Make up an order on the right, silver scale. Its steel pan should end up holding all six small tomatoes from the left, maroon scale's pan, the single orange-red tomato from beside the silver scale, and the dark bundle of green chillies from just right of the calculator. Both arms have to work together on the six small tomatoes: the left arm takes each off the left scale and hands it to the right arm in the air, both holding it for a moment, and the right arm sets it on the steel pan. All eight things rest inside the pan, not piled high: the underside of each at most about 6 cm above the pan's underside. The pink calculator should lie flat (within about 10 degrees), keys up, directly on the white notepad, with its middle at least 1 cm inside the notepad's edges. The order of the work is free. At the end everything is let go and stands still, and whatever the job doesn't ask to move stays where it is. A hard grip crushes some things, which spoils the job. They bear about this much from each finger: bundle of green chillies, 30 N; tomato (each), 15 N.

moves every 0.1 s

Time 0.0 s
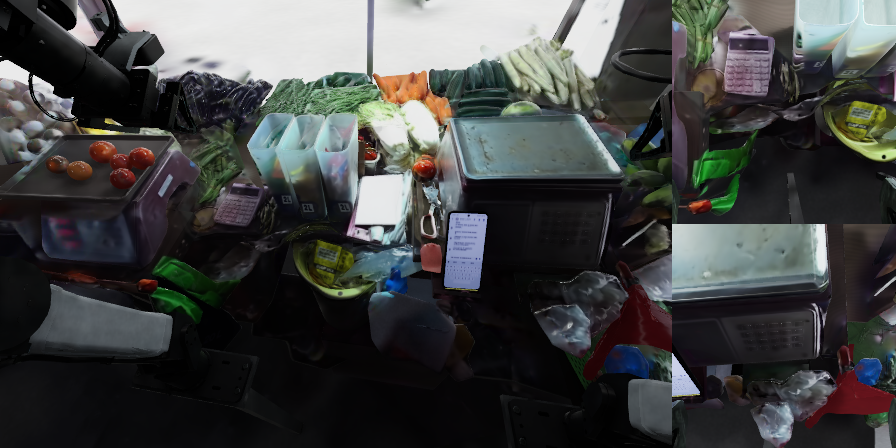C551 R603567322509589544598499482098 L426562353508586551599500484098

L501508502501500500500
L501517505502500500500
L502525507504499500493
L503524509506499499493
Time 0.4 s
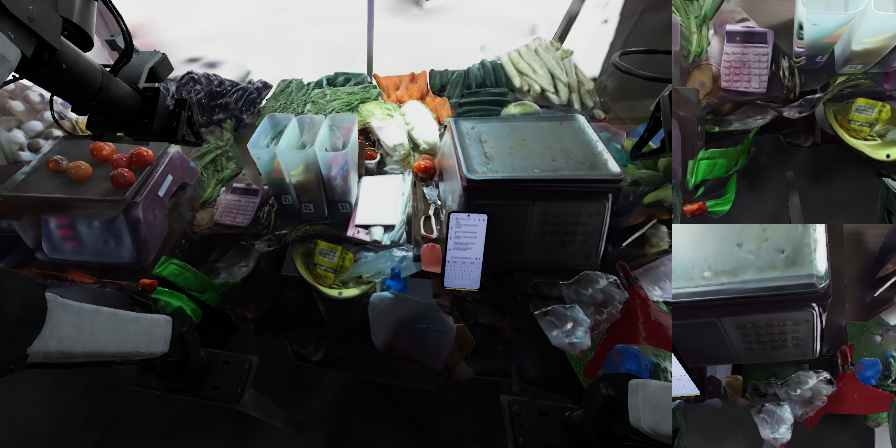C551 R603567322509589544598499482098 L426569353508586550599500484095

L505529514509499499488
L505535519511499499492
L506544523513499499488
L506546527515498499492
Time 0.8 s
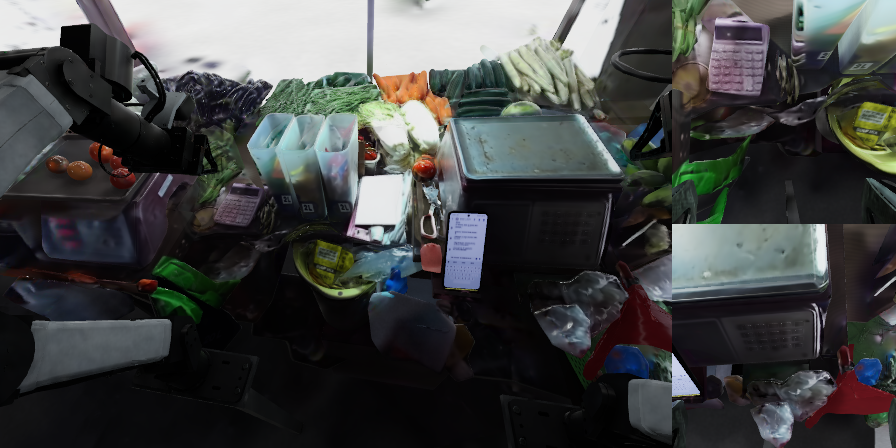C551 R603567322509589544598499482098 L428587355509585553599500484078

L506547531517497499486
L507547534519497498490
L507549537520497498485
L507550538522497498489
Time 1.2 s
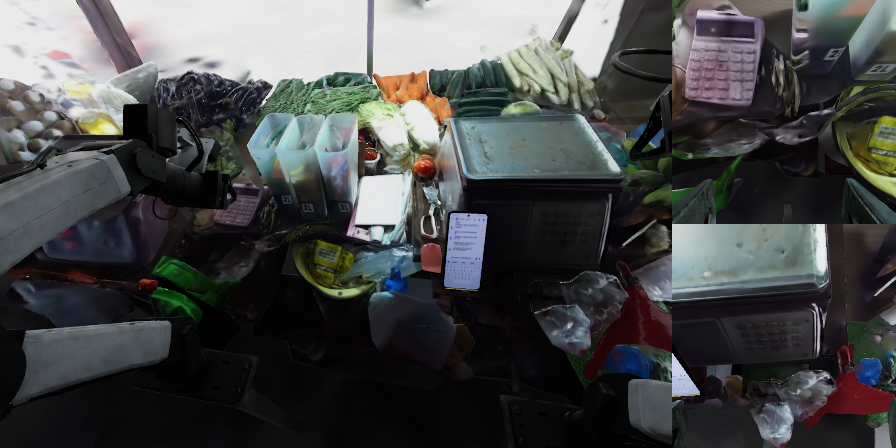C551 R603567322509589544598499482098 L430610360509580559599500485060

L507547540522497498486
L506545540522497498491
L506535541522497498489
L505528540522498498493
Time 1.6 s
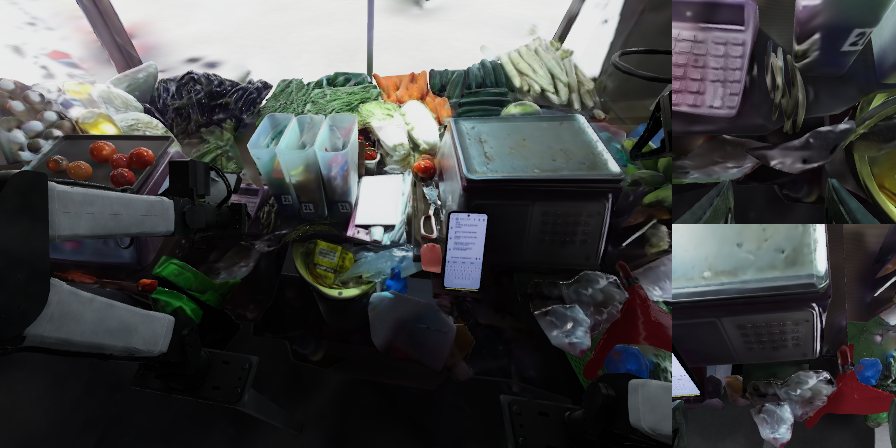C551 R603567322509589544598499482098 L432633366509575566599500487044

L505520539521498498493
L505516537519498498500
L505515535517498499500
L505516532515499499500
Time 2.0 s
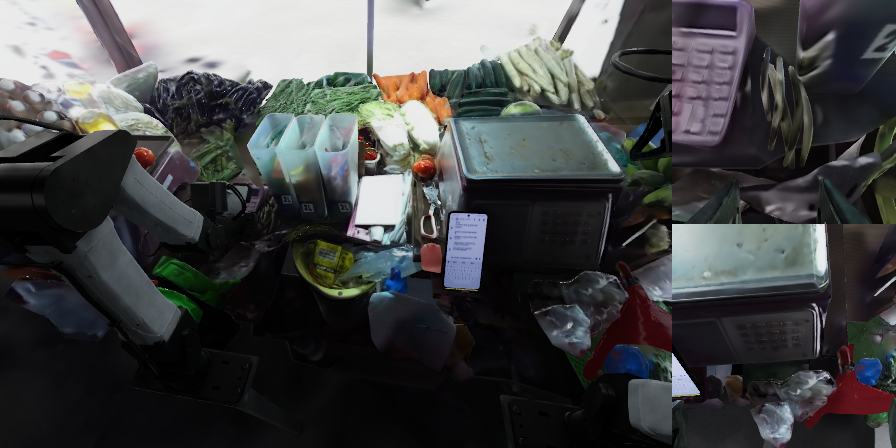C551 R603567322509589544598499482098 L433646373509569572599500488039

L504518530512499499500
L504518531511499499500
L504511531510499499500
L504506527509499499500
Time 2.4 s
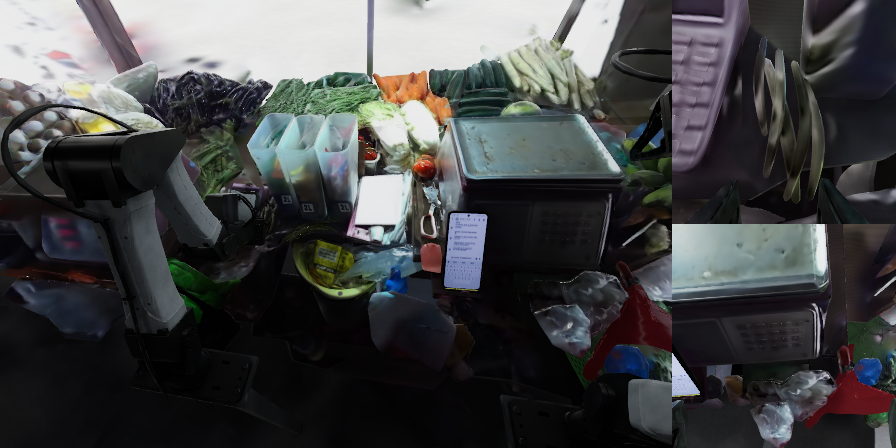C551 R603567322509589544598499482098 L434655379508566575599501488039

L503499519508500499500
L502496512506500499500
L502496507504500499500
L502497505
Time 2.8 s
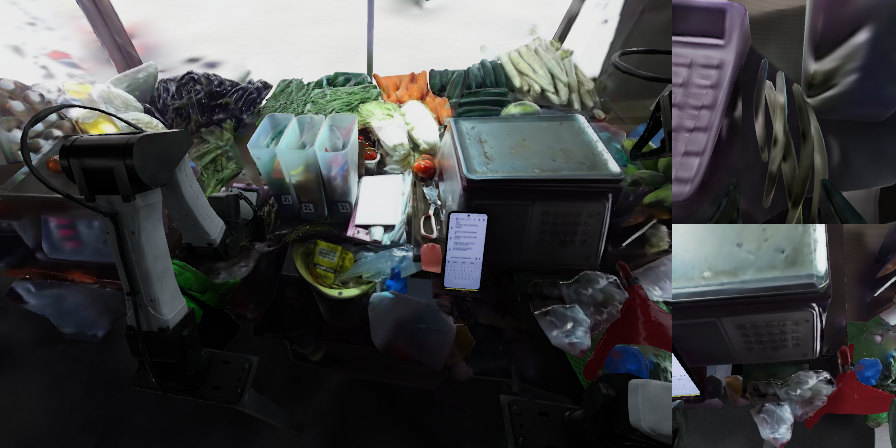C551 R603567322509589544598499482098 L434655382509562578599501488039

L502498504
L502499503
L501500503
L501501502
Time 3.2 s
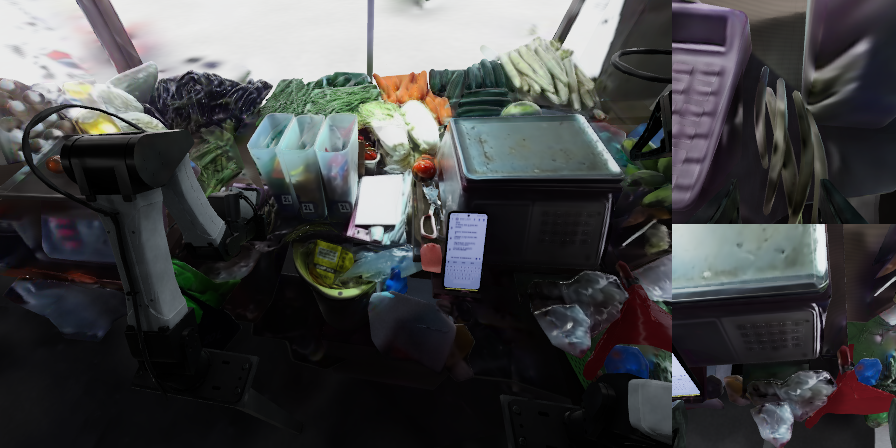C551 R603567322509589544598499482098 L434655383509561579599501489039

hold
hold
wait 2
L500506502
L500512503
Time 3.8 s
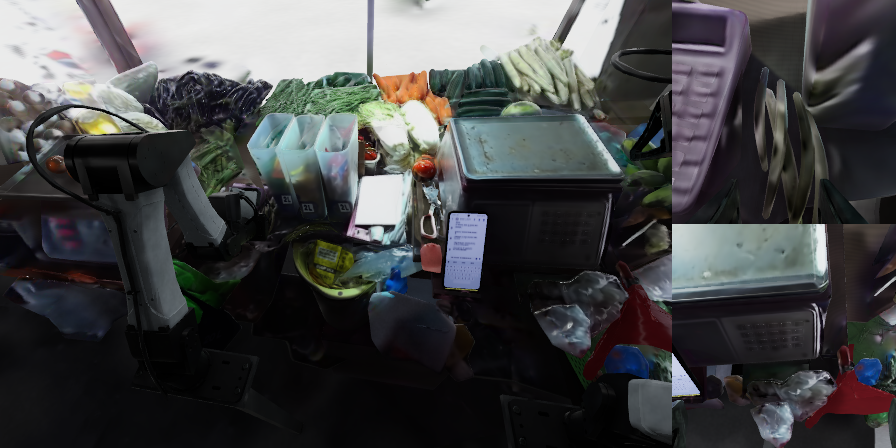C551 R603567322509589544598499482098 L434656383509561579599500489039

L501517508
L501516512
L501510515
L501507515
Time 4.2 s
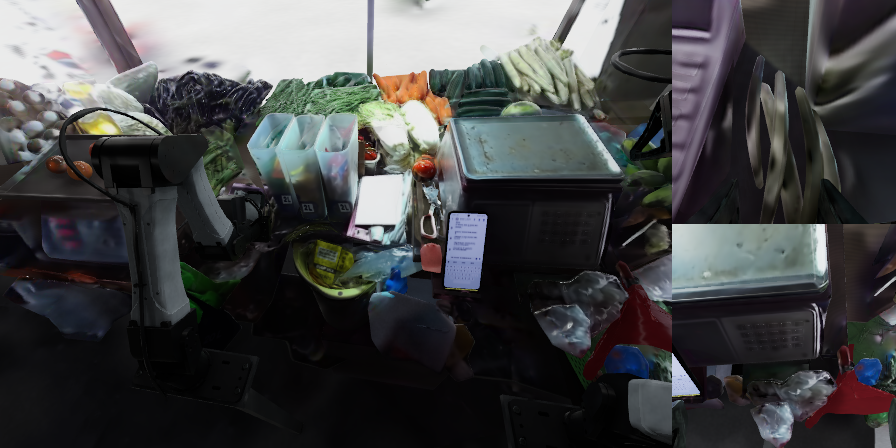C551 R603567322509589544598499482098 L435661387509561578599500489039

L501505510
L500505506
L500503502
L500502500
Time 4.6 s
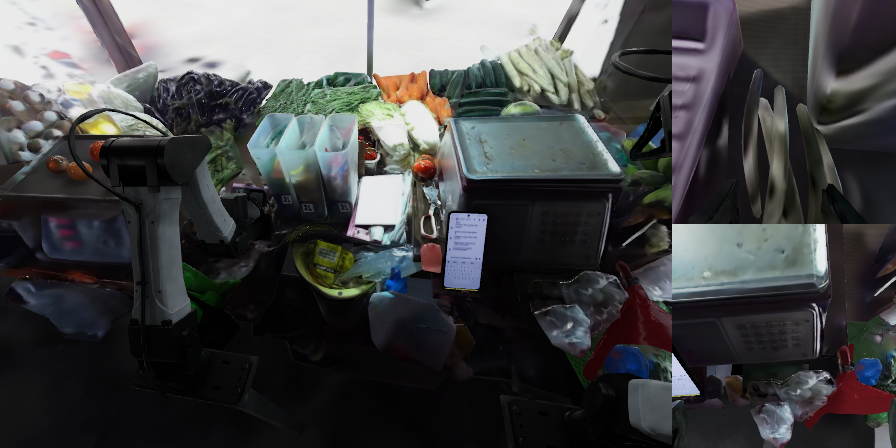C551 R603567322509589544598499482098 L435662389509561579599500489039

hold
L500502499
L500502499
L500502499
L499502499
L500501499
hold
L499500499499499500495
L500501499499500500495
L500500499500500500493
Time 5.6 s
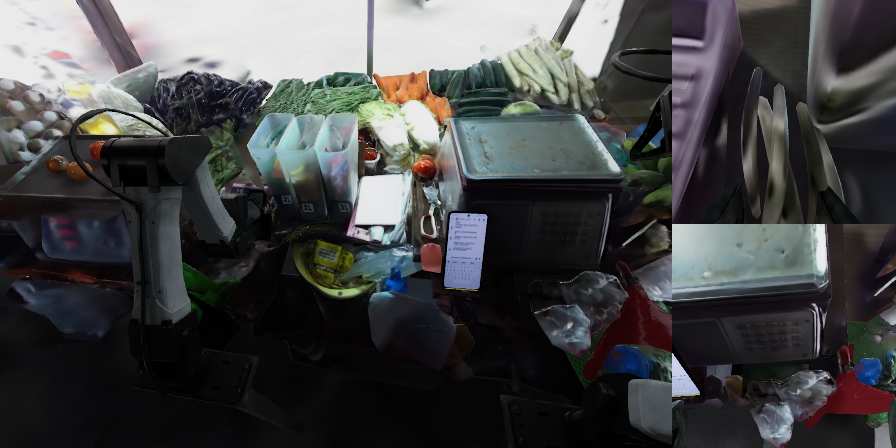C551 R603567322509589544598499482098 L435663389509561579599500489033

L500500500500500500493
L500500500500500500493
L500500500500500500493
L499494497500500500493
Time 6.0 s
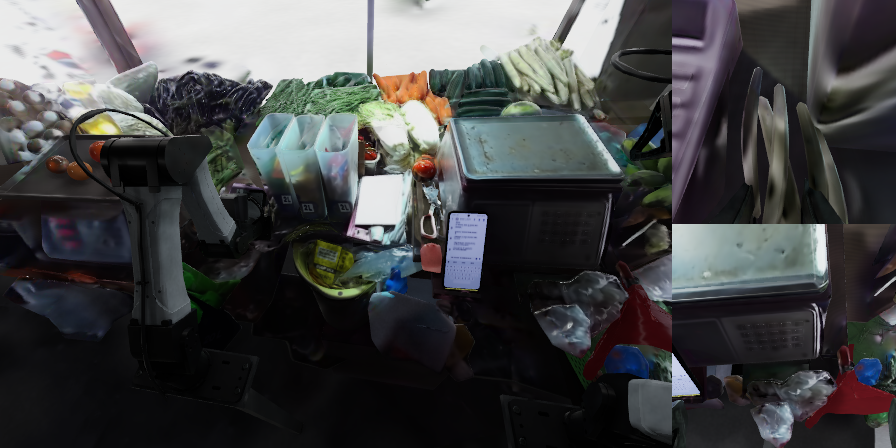C551 R603567322509589544598499482098 L435663389509561579599500489024

L498488494500500500493
L497475487500500500493
L495462483
L495451482501502500500
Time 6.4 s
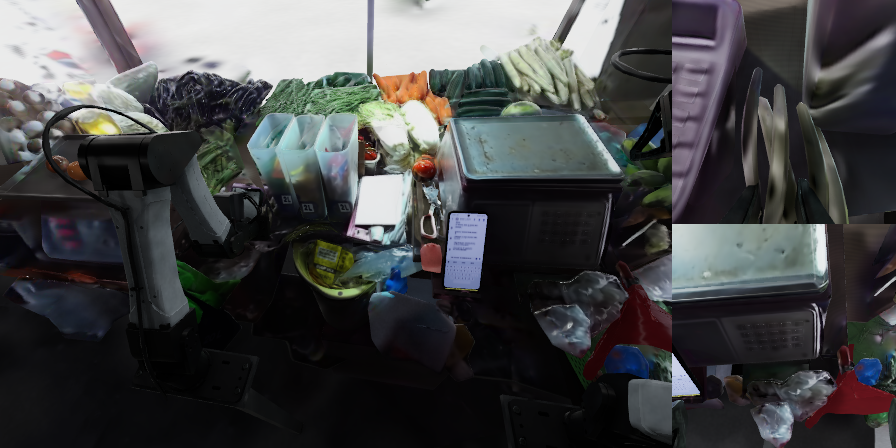C551 R603567322509589544598499482098 L435656385509562578599500489018

L495449481501504501500
L497455476498508501500
L496462471495510501507
L500465469494513501500
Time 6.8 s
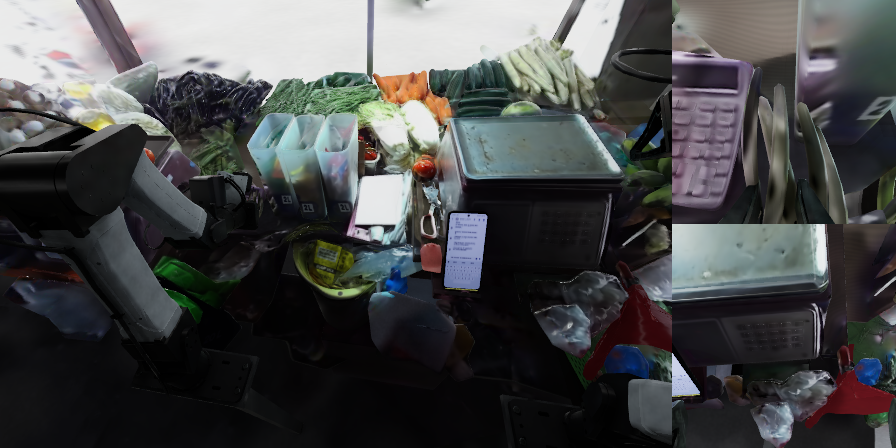C551 R603567322509589544598499482098 L434638380513559580599501483018

L505467466493515501500
L518464464493517501500
L529462462492518501500
L548457463493520500500
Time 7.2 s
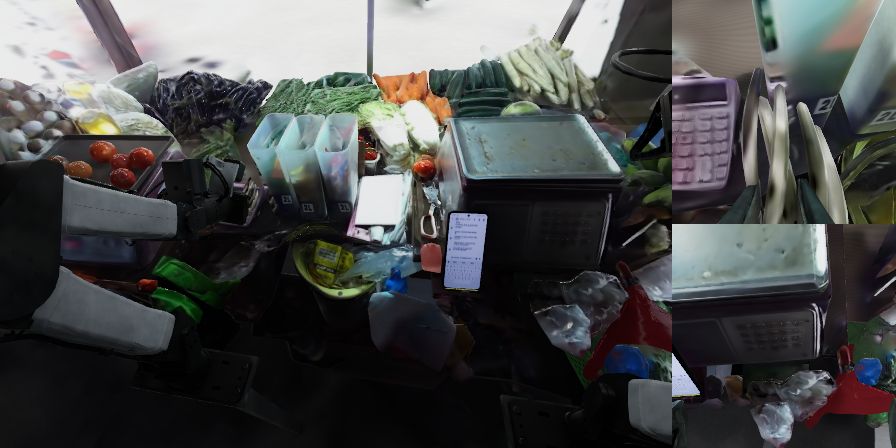C551 R603567322509589544598499482098 L436624373521560577596502473018

L564451466495521500500
L574449469497520499500
L574451472497516499500
L571453476498512499500
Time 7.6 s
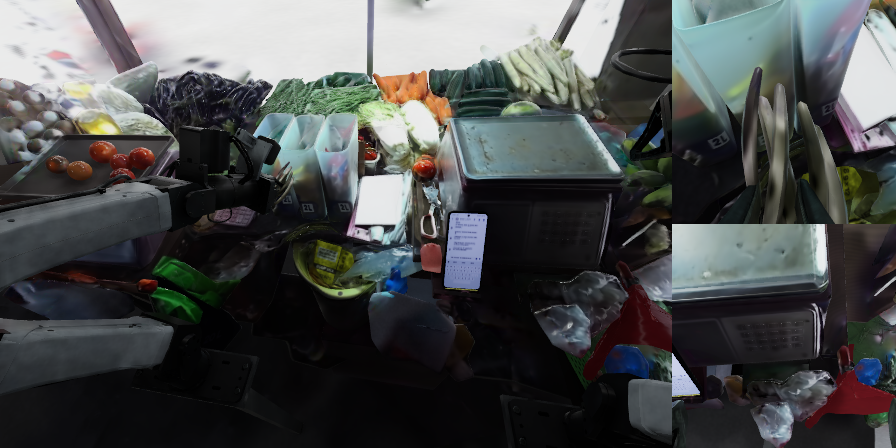C551 R603567322509589544598499482098 L461606364541559569585501448018

L569453480499510500500
L571454485500508500500
L573457491500507500500
L576465496500506500500
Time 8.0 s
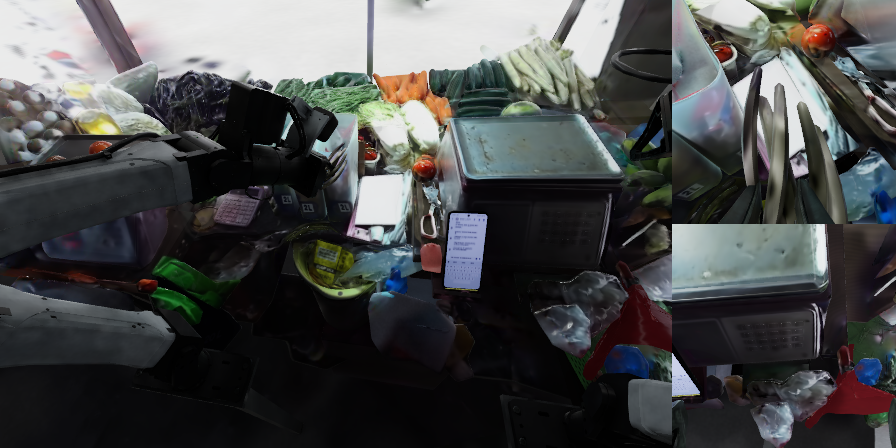C551 R603567322509589544598499482098 L490591357554558561574500433018

L578468499501505500500
L579472502501505499500
L580473505501505499500
L575476507501504499500
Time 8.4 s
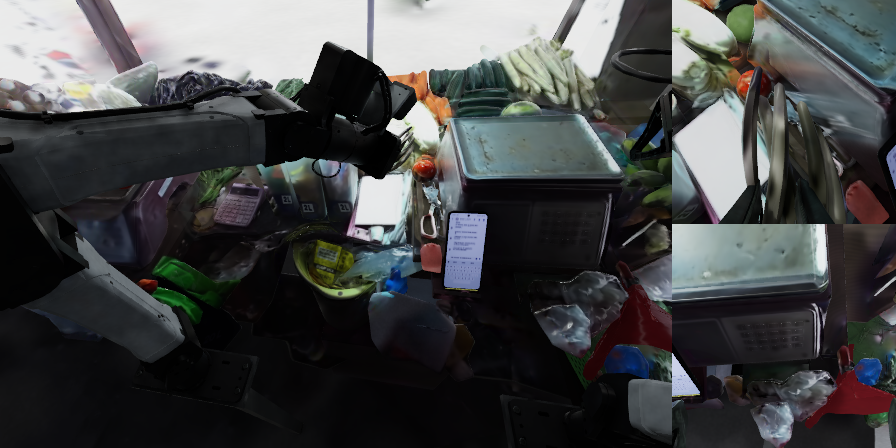C551 R603567322509589544598499482098 L523582356561558553566500425018

L571478507502504499500
L566487507
L564495509
L558507512500497501500
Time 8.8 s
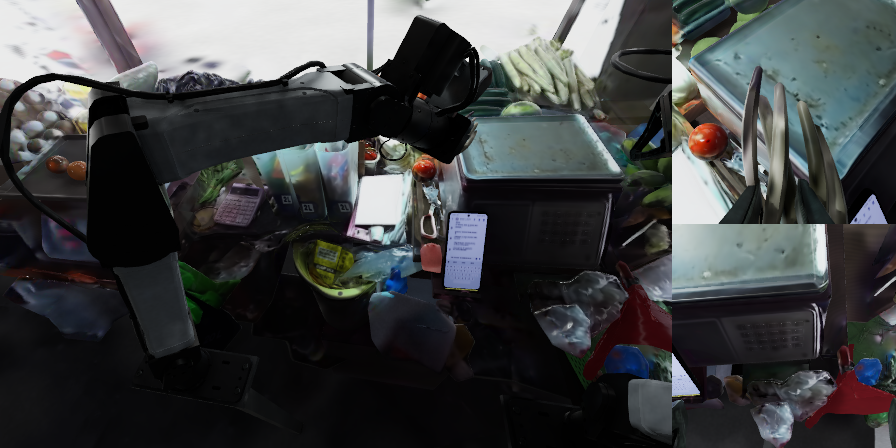C551 R603567322509589544598499482098 L548579357565557551562500421018

L552515514499495501500
L538516513499494502500
L528513512500494501500
L517505509500495501500
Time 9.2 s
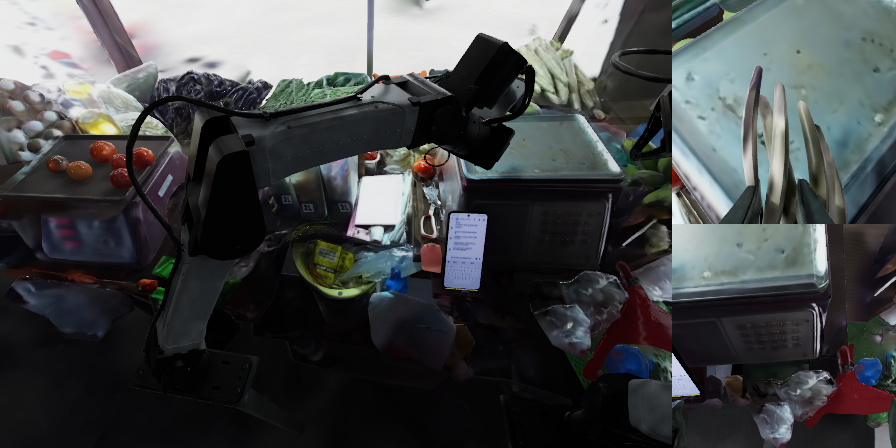C551 R603567322509589544598499482098 L562586360562559552564500423018

L511500508501496500500
L505496506501497499500
L501497504
L500497503
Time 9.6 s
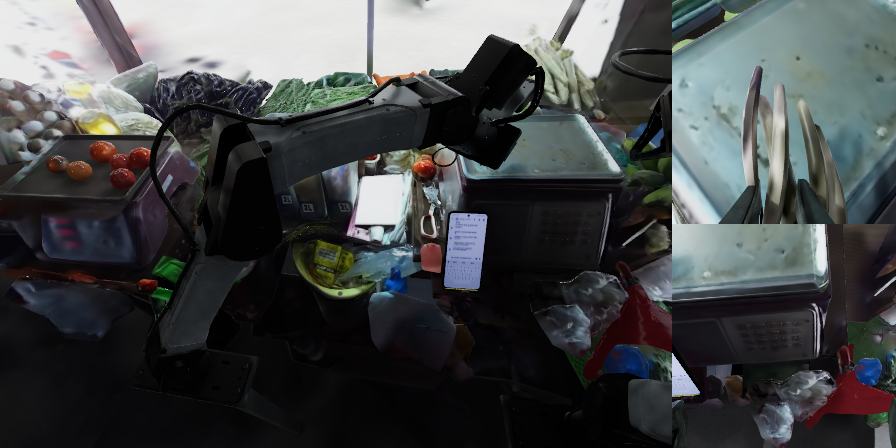C551 R603567322509589544598499482098 L564587361561559553565500424018

L500496503
L500496503
L500496503
L500496503
L500498502
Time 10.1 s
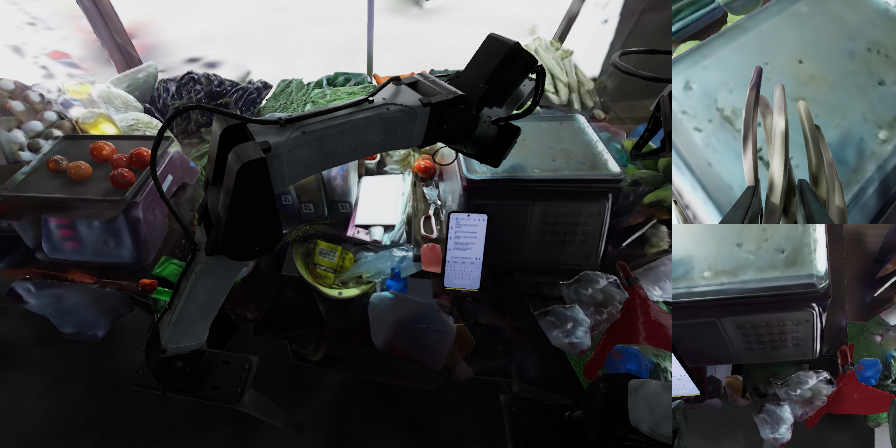C551 R603567322509589544598499482098 L564586362561559554566500425018

hold
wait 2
L504507503
L507514506
L509519508
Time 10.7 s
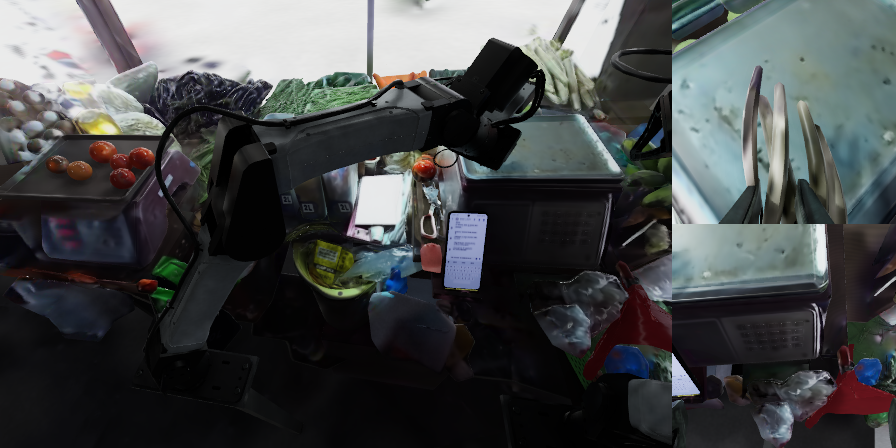C551 R603567322509589544598499482098 L565589362560559554566501425018

L509518509
L508511509
L507505508
L506500507
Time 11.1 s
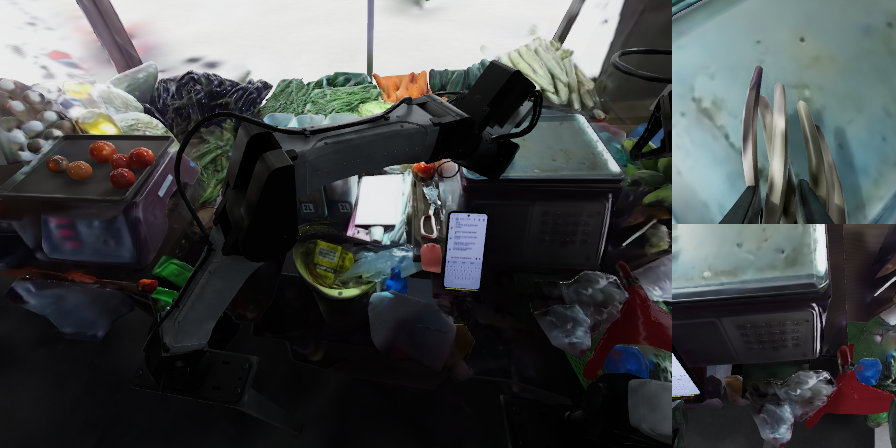C551 R603567322509589544598499482098 L567595363559560553566501425018

L504497506
L503498504501500498521
L502498503501500499521
L501498503501500499512
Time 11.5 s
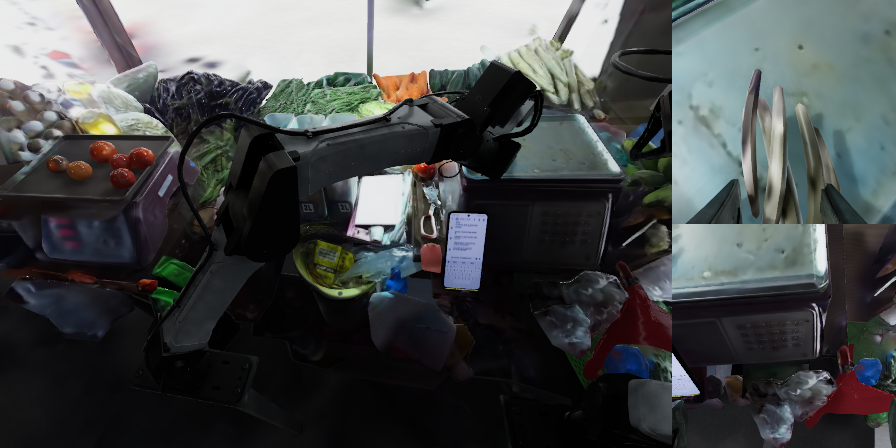C551 R603567322509589544598499482098 L568595364560559554566501425038

L500499503
L499500503
L500500502
hold
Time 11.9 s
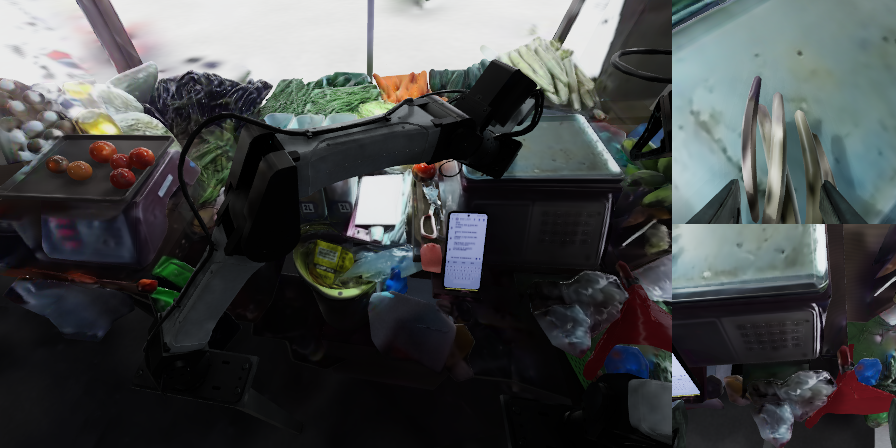C551 R603567322509589544598499482098 L569594364561558554566501425038

hold
L495493497
L491484493
L478467484
L465449476499500501500
L443439475498500501500
L430436476498500500500
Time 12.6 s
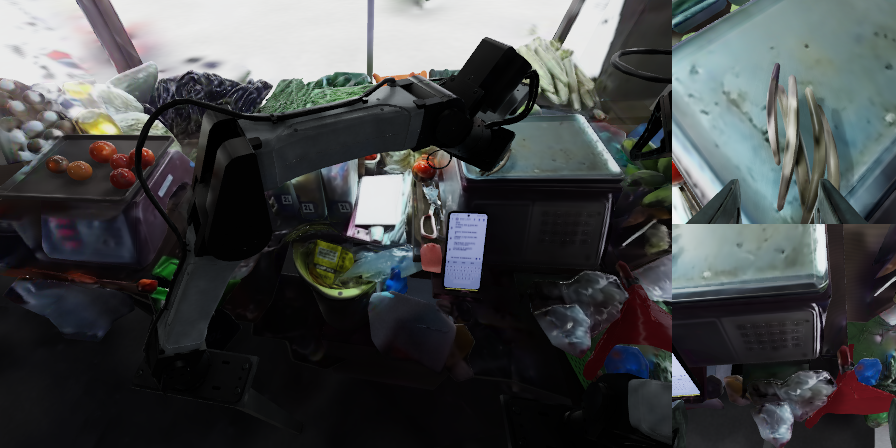C551 R603567322509589544598499482098 L561587361559560554566501425038

L416452478496500503500
L411469482495500505500
L407483486493496506500
L406490485491494506500
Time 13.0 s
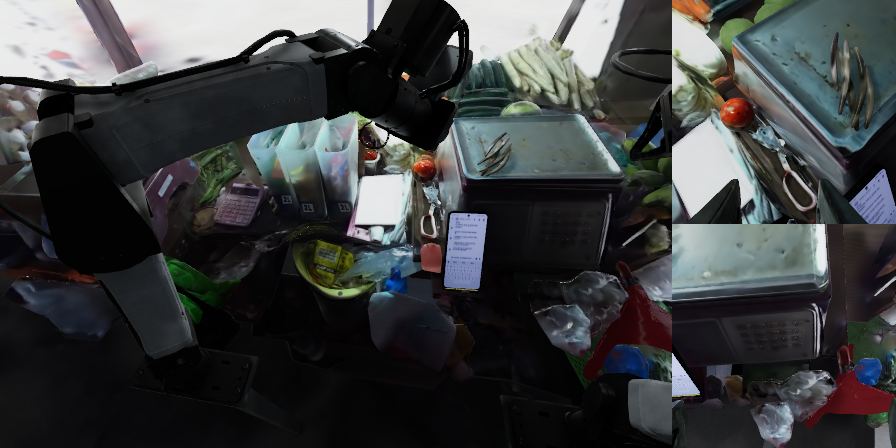C551 R603567322509589544598499482098 L531573356555563555570501429038

L406492484490490504500
L405495485489486503500
L404500487487480501505
L404506488486475500505
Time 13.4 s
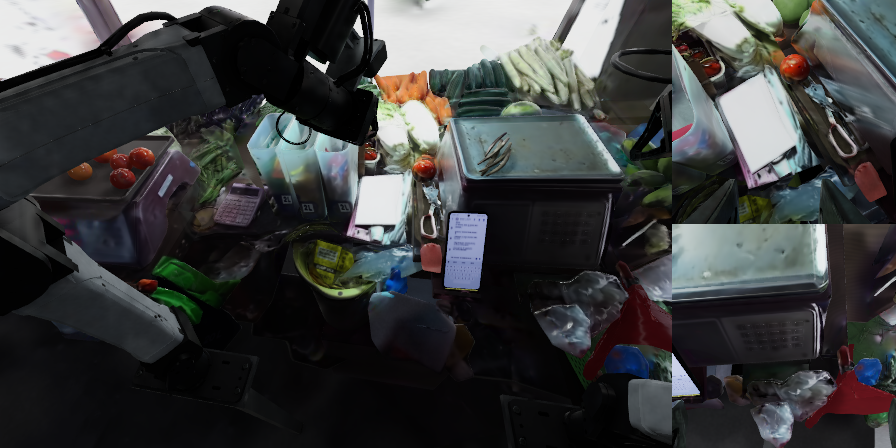C551 R603567322509589544598499482098 L502569355544568558581497442041

L404511489485471500505
L404513488484469500500
L403514489484468500500
L402515488484467500500
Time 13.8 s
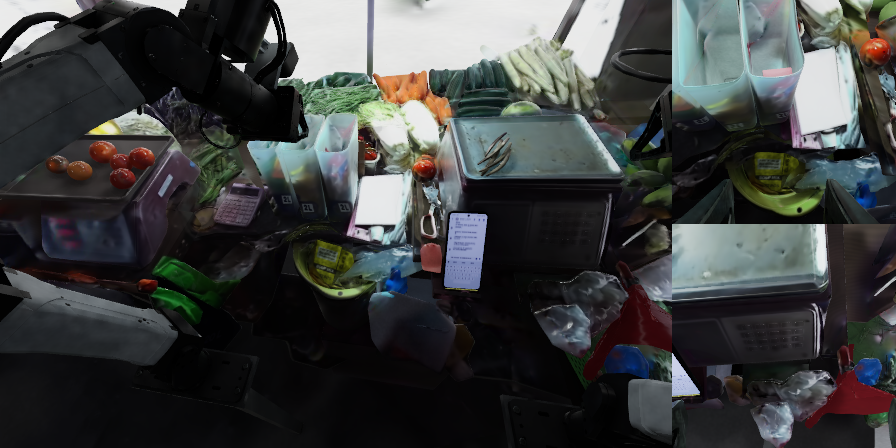C551 R603567322509589544598499482098 L472570357526574562596490473045

L403515486484467499505
L407515483484468498505
L409516482484469497500
L412516482483470497500
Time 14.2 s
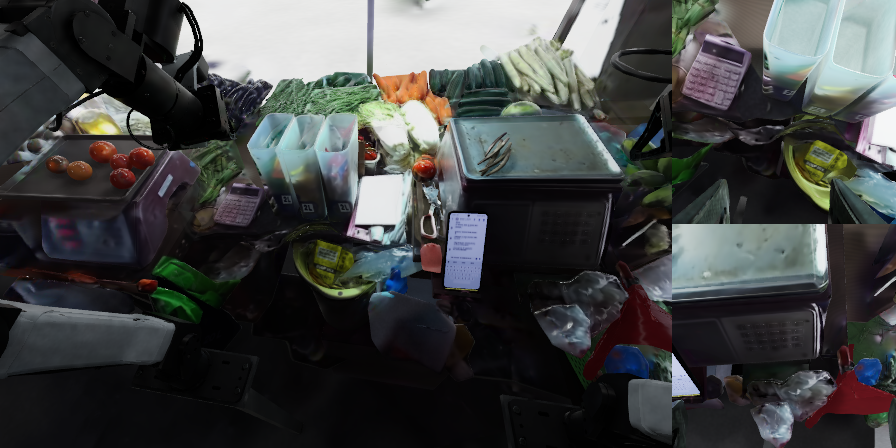C551 R603567322509589544598499482098 L443572358505580560599488508049

L415515484484471496500
L419512487485472494500
L422510493487472493500
L424510496488472492500
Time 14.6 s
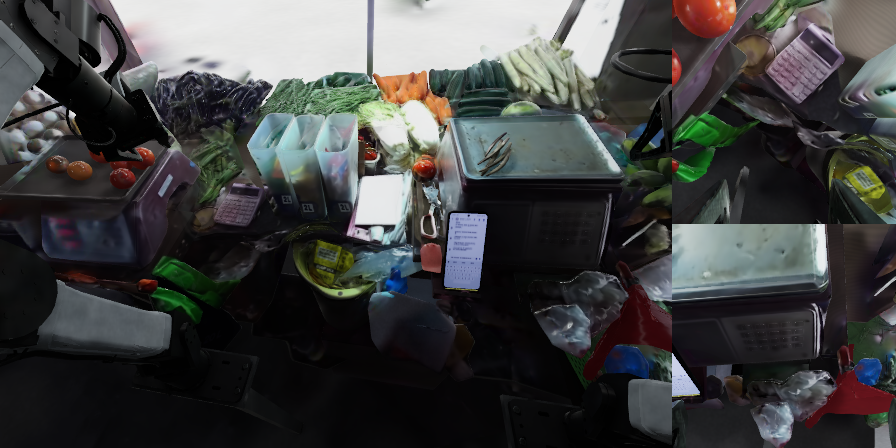C551 R603567322509589544598499482098 L412575358487588546587488547049

L435512499490476492500
L443515500492480492500
L462520499494487493500
L474522500497492495500
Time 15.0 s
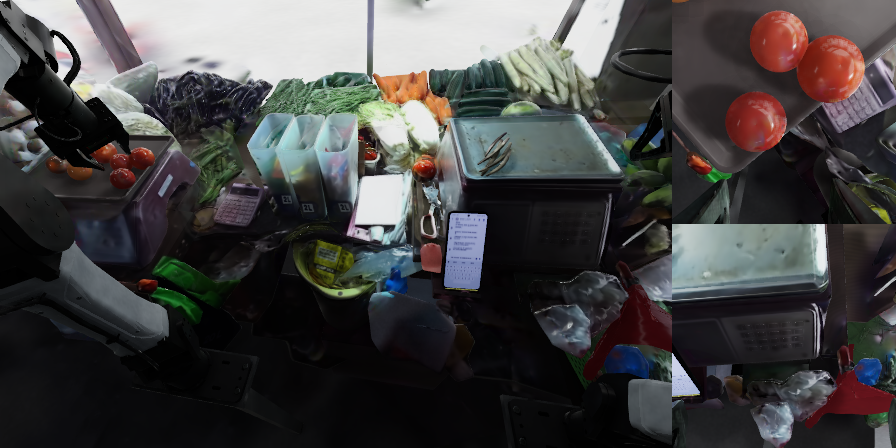C551 R603567322509589544598499482098 L387581361481592533570490570049

L485522501499497496500
L489523503500499497500
L495518500499500497500
L500511499499501498500
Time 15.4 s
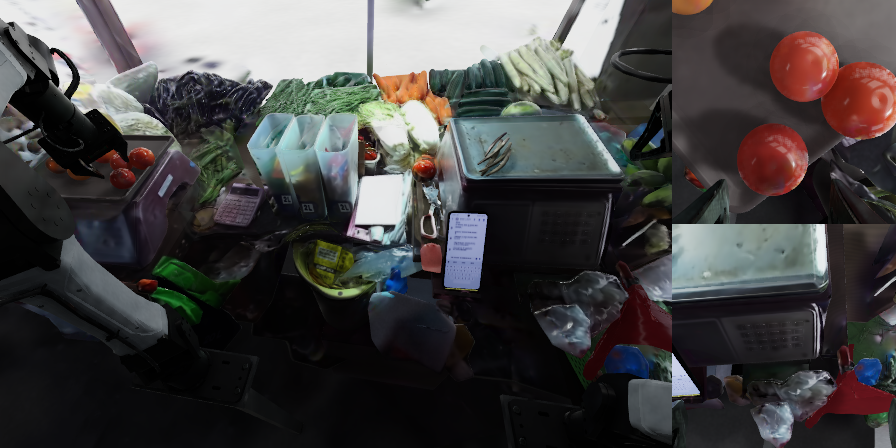C551 R603567322509589544598499482098 L383587363481592533568489572049

L504505496
L505504494499501498500
L506505493498501497500
L506504492498501497500
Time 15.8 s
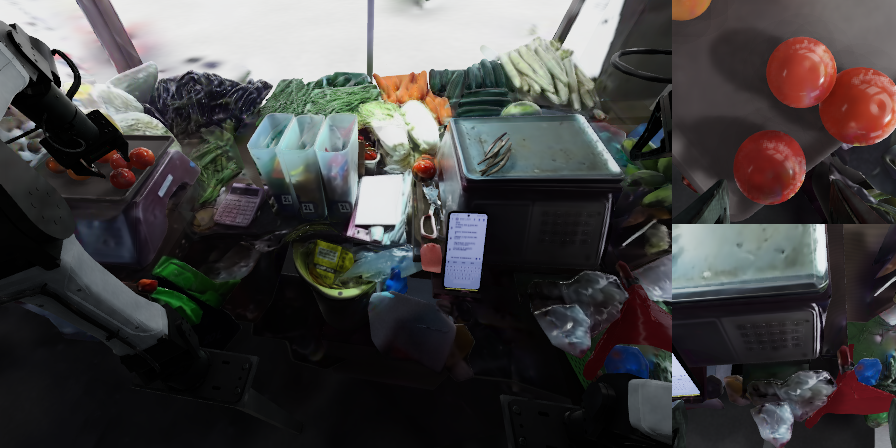C551 R603567322509589544598499482098 L382588363481592534568488572049

L505503493498501497500
L504501493
L503499494
L502499496
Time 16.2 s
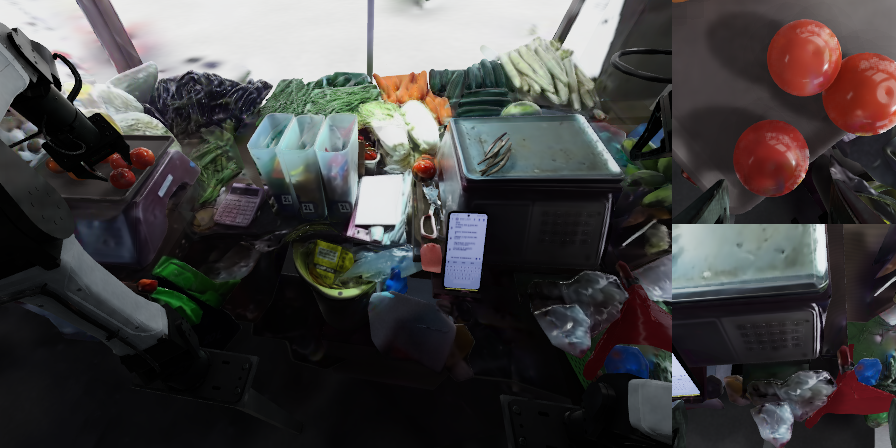C551 R603567322509589544598499482098 L383589362483593532569488572049

L501498498
L500498499
L500498500
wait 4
L497507503
L495514505
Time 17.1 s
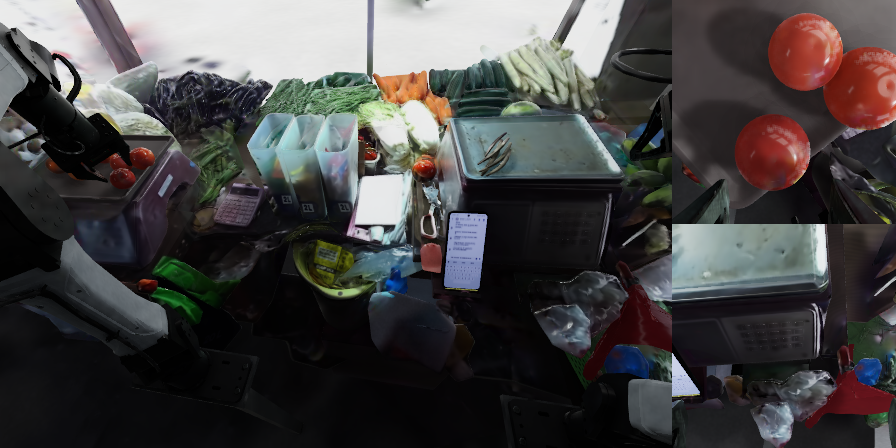C551 R603567322509589544598499482098 L384588362483593532569488572049

L493520507
L491522509
L492518510501499501495
L493515510501499501495
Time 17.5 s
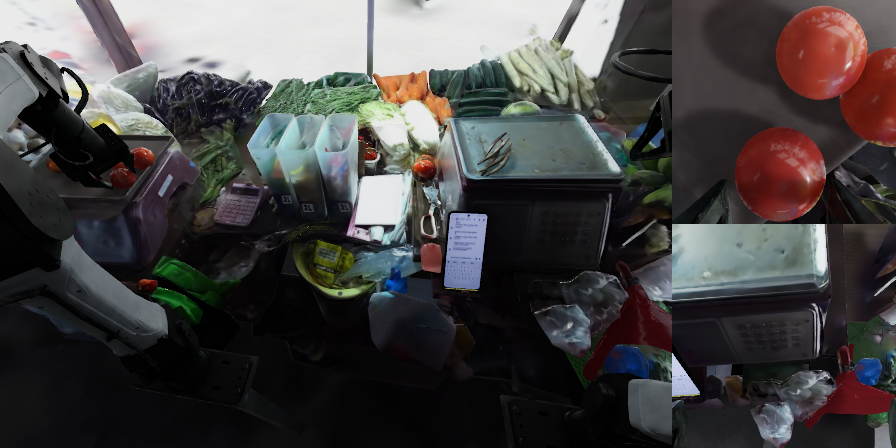C551 R603567322509589544598499482098 L382594362483593532568488572046

L494511508
L496510507
L497509505
L497509504
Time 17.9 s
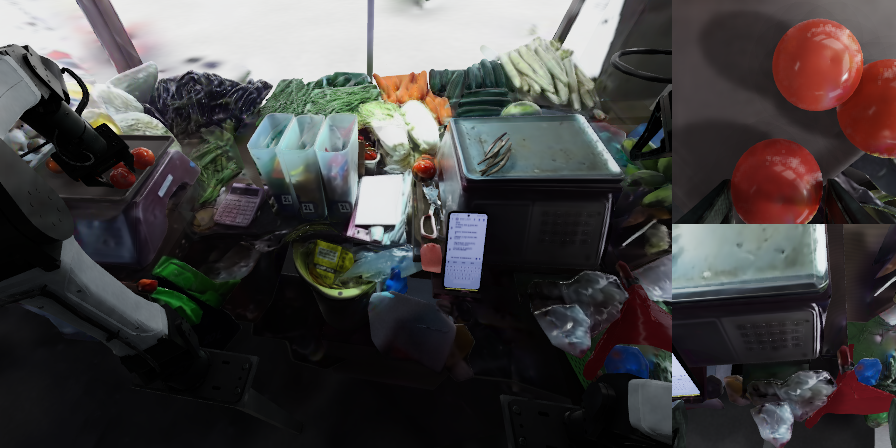C551 R603567322509589544598499482098 L382594363482593533568487572045

L498510504
L498510504
L498509503
L499505502
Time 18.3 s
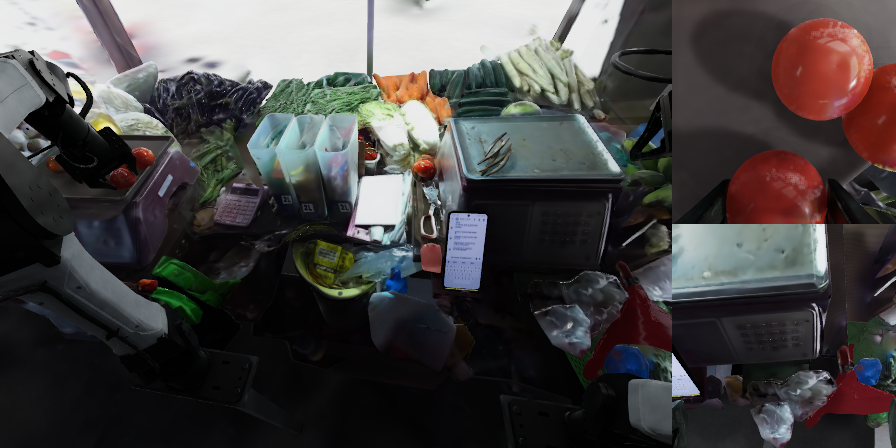C551 R603567322509589544598499482098 L381596364483593532568488572045

hold
hold
hold
R500500500500500500495 L500500500500500500495
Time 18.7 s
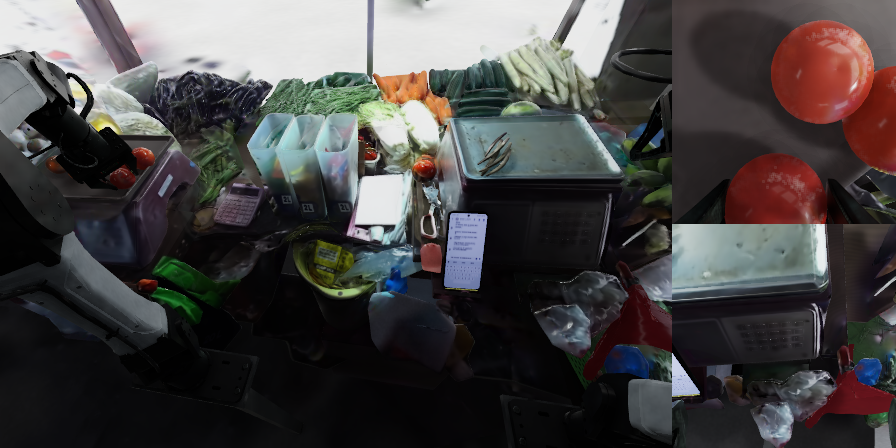C551 R603567322509589544598499482097 L381596364483593532568488572044

R500500500500500500495 L500500500500500500495
R500500500500500500495 L500500500500500500495
R500500500500500500495 L500500500500500500495
R500500500500500500495 L500500500500500500495
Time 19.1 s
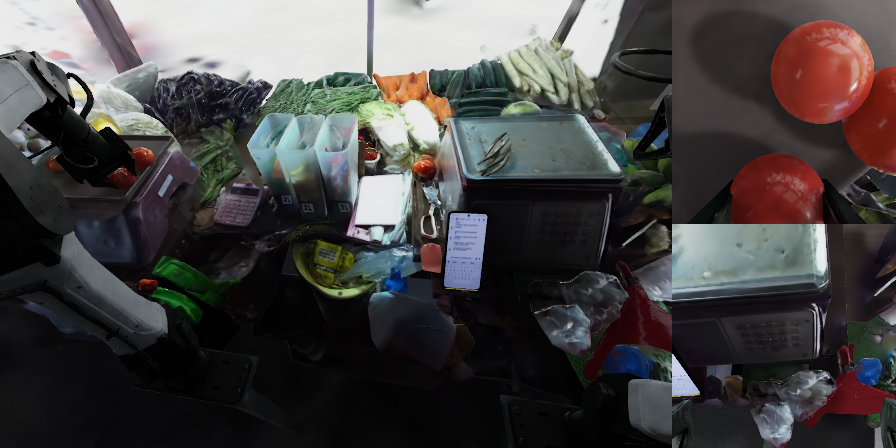C551 R603567322509589544598499482090 L381596364483593532568488572037

R500500500500500500495 L500500500500500500495
R500500500500500500495 L500500500500500500495
R500500500500500500495 L500500500500500500495
R500500500500500500495
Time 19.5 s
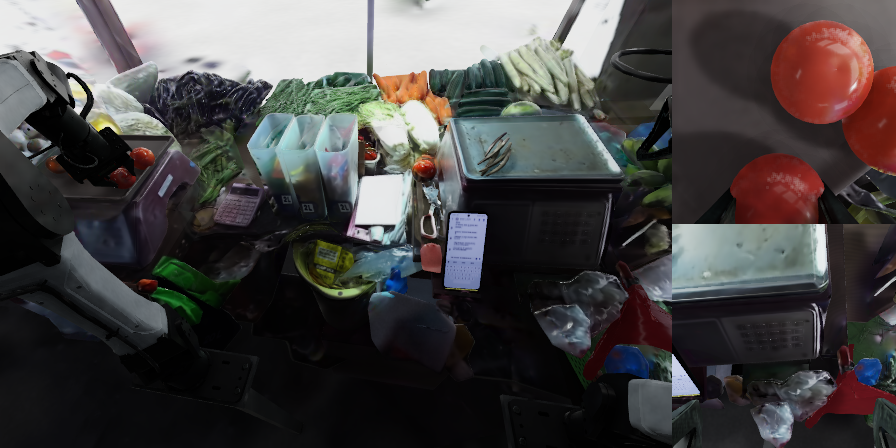C551 R603567322509589544598499482083 L381596364483593532568488572033

R500500500500500500495
R500500500500500500495
R500500500500500500495
R500500500500500500495
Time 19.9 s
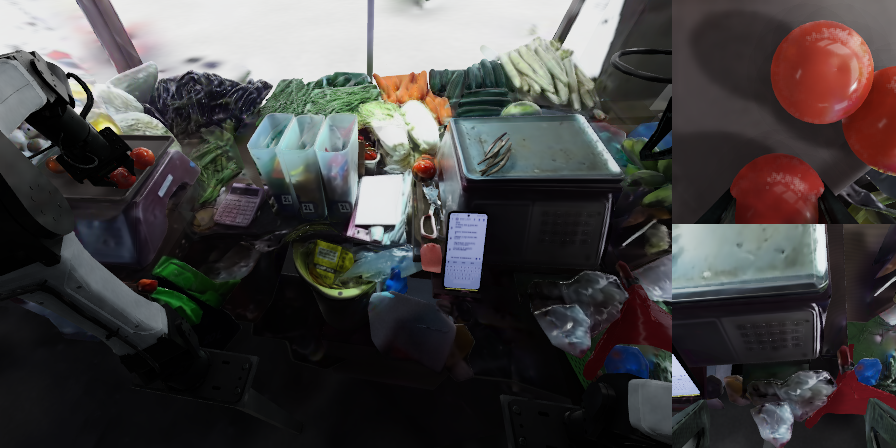C551 R603567322509589544598499482076 L381596364483593532568488572033

R500500500500500500495
R500500500500500500495
R500500500500500500495
R500500500500500500495
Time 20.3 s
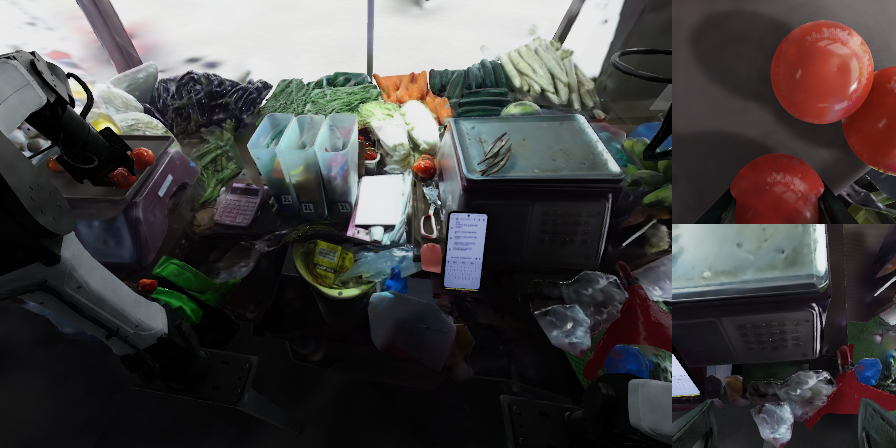C551 R603567322509589544598499482070 L381596364483593532568488572033

R500500500500500500495
R500500500500500500495
R500500500500500500495
R500500500500500500495
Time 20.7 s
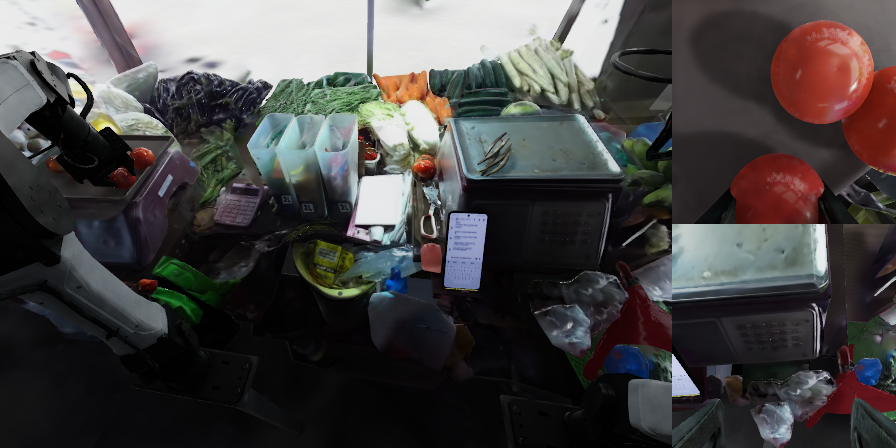C551 R603567322509589544598499482062 L381596364483593532568488572033

R500500500500500500495
R500500500500500500495
hold
hold
